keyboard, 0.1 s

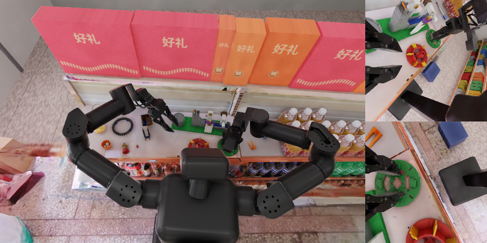R 267 1077 508, 0 100 0, -90 0 44, 40. L -38 958 555, 61 73 -32, -62 18 -76, 32. Camera 1088, 1 85 53, 100 -1 0

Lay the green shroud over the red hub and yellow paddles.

R> r1 x11
